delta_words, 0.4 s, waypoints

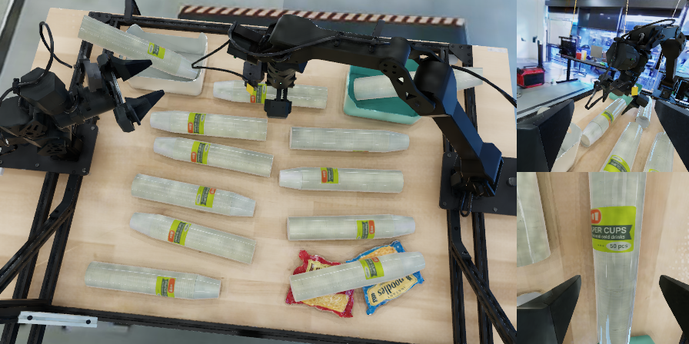R 62 828 474, 2 98 21, 9 -21 97, 75. L -199 694 416, 91 -3 40, 39 -18 -90, 80. Camera 891, 1 95 31, 100 -1 0

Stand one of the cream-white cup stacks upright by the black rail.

R left 1 down 33 away 7 tipaway 0 close 1
